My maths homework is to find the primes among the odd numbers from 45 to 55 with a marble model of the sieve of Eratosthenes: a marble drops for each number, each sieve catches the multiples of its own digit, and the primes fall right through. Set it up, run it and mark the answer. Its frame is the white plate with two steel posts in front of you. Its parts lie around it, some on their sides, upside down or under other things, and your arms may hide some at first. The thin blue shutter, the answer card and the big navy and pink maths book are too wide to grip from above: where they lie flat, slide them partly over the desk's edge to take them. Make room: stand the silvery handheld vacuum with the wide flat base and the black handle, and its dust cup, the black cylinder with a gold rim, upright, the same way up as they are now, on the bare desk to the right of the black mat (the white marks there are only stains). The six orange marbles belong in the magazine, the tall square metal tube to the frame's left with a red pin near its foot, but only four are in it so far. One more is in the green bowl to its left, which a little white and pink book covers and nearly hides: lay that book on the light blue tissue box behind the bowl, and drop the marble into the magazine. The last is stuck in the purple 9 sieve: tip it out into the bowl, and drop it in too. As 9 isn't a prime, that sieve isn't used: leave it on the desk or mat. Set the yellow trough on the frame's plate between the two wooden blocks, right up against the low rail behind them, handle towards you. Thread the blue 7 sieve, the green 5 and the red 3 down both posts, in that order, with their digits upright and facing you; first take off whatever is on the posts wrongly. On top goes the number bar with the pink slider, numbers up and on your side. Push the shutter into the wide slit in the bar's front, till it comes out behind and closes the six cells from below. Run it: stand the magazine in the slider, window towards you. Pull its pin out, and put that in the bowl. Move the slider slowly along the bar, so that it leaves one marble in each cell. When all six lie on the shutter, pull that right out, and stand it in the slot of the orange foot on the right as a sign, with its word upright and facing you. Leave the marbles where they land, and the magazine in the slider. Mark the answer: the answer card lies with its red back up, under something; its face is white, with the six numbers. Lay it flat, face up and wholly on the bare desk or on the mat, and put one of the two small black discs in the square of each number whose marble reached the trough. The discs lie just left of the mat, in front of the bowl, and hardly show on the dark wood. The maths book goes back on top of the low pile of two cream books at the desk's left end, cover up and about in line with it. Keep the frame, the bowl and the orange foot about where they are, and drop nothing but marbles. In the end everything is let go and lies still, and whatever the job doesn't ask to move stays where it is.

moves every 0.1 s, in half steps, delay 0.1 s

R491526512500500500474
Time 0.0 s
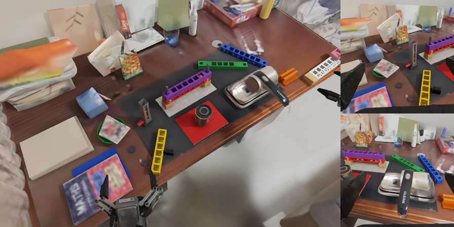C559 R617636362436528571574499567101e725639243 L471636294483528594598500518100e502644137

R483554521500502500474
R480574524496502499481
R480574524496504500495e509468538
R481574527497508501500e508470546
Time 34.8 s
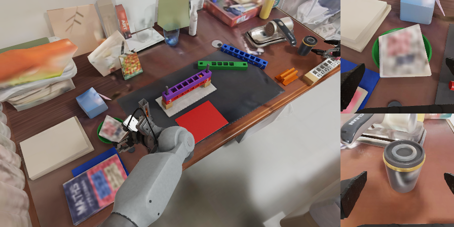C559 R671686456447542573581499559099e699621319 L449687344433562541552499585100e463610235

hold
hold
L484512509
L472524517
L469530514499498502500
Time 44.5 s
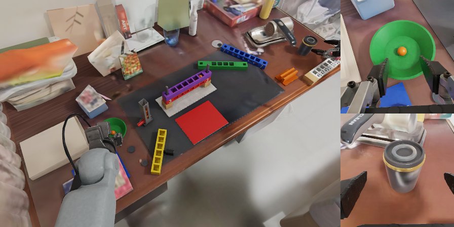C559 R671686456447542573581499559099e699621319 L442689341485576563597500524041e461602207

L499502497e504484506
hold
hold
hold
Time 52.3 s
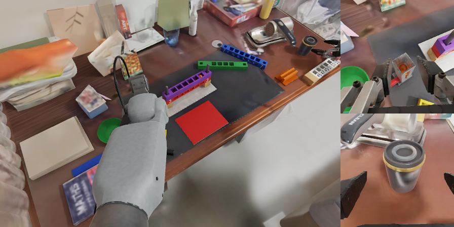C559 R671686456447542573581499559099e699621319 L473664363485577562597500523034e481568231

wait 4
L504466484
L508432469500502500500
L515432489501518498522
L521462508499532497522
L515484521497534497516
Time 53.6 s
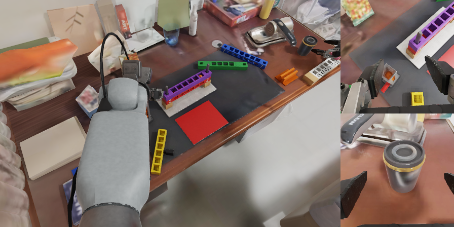C559 R671686456447542573581499559099e699621319 L481654365511579561599497486055e482567232

L519504535503534497500
L522508538506534496500e509522559
L523512539506534496500e510528564
L519522535505534498500
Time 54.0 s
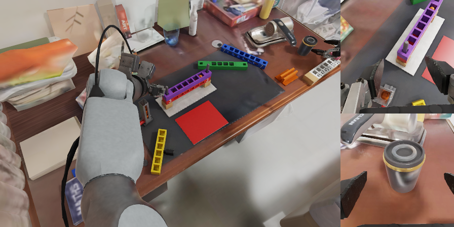C559 R671686456447542573581499559099e699621319 L487656371529577558592495461055e483571242

L518524537506534496500
L520530538508534495500
L520534538510534495500
L516542532510532495500
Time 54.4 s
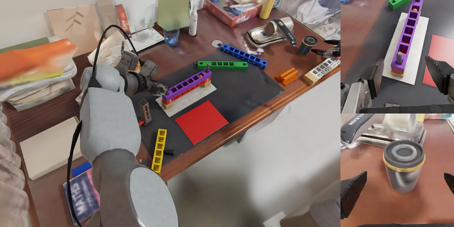C559 R671686456447542573581499559099e699621319 L492661377545573552578495438055e483582255

L513538528510526495500
L507532522508520497500
L504524517505516498500
L503520514505512498500
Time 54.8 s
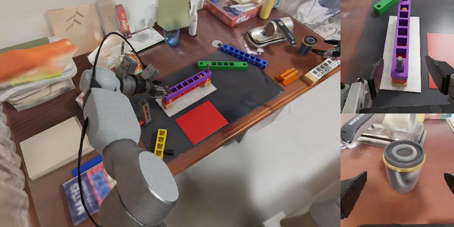C559 R671686456447542573581499559099e699621319 L495669381557568546565497424055e484595265

L502518511505508498500
L503514508505508498500
L505510508505508498500
L505508508503506497500
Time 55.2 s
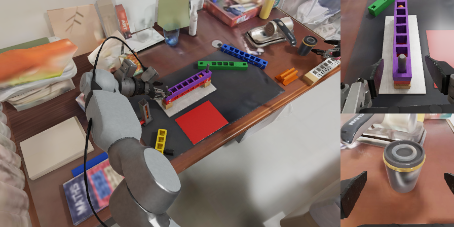C559 R671686456447542573581499559099e699621319 L495673382561566544560499420055e486603269

L505510508503506497500
L505508508505506498500
L504504506
L503498503
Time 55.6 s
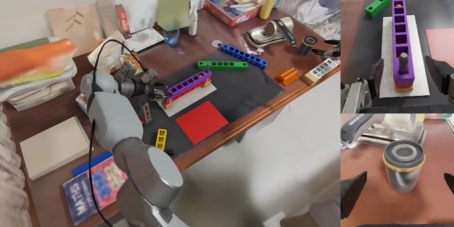C559 R671686456447542573581499559099e699621319 L496675383563565543556500417055e487609272

L503494503e499510502
L503494503e499510502
L500494504
L499496504
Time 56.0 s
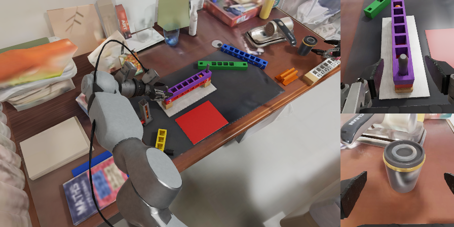C559 R671686456447542573581499559099e699621319 L497675383564564543556500417055e486609272

hold
hold
hold
hold
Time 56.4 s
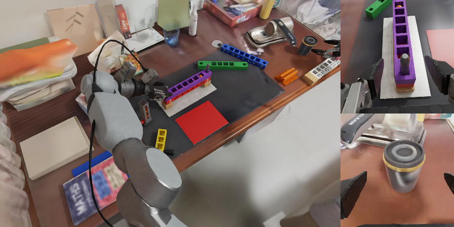C559 R671686456447542573581499559099e699621319 L496675384563564543556500417055e487610272

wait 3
L515516510
L525528518
L531532519
L523524518
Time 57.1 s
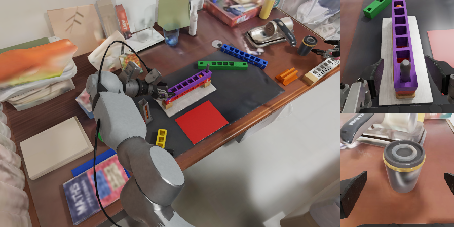C559 R671686456447542573581499559099e699621319 L500678386564564543556500417055e488611274

L513514511
L511512511
L509510510
L512510509
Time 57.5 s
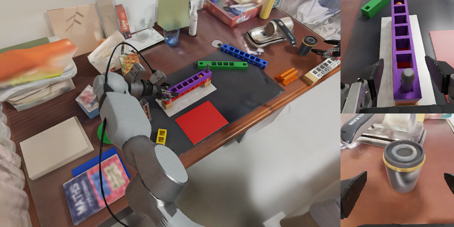C559 R671686456447542573581499559099e699621319 L503682388564564543556500417055e490614275

L510510508
L510510508
L510510508
L508508507
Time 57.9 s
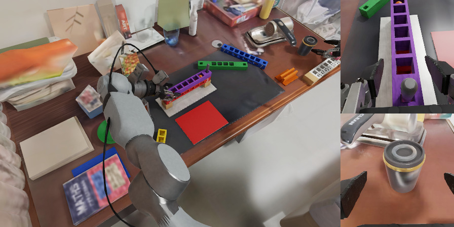C559 R671686456447542573581499559099e699621319 L505684389564564543556500417055e491615277

L504504506500500500460
L500500504500500500460e500512500
L499500502500500500460
L501496503501500498469
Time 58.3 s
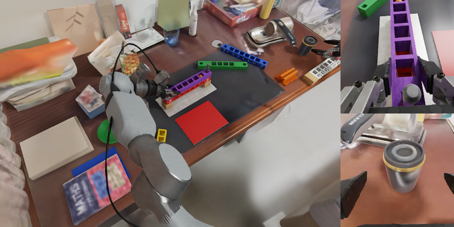C559 R671686456447542573581499559099e699621319 L506685390563565542556500417032e492617277

L499498502500500500469
L499498502500500500469
hold
hold
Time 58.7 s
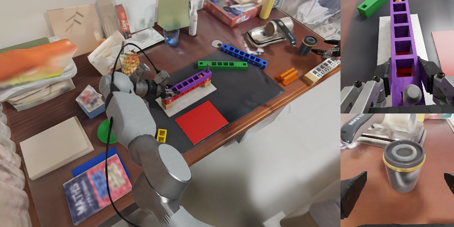C559 R671686456447542573581499559099e699621319 L506685390564565542555499417032e492617278

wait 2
L499478502
L499460502
L499444502
L499444502e490466487
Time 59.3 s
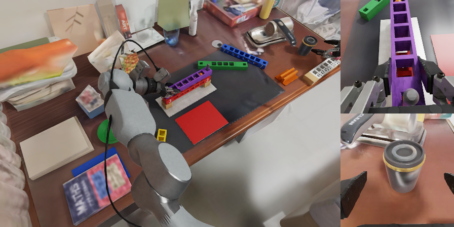C559 R671686456447542573581499559099e699621319 L506681390564565542556499417032e492615277

L500444500e490468487
L502444501e492468488
L500446500
L500448500
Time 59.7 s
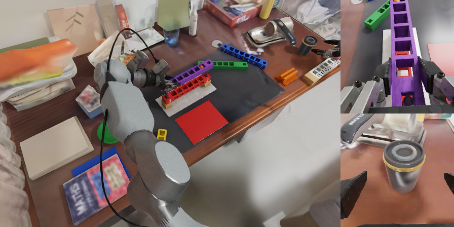C559 R671686456447542573581499559099e699621319 L506670390564565542556499417032e491610276

L496430499506500502490
L493410497509500505490
L475412486517500517490
L464428477522502526490
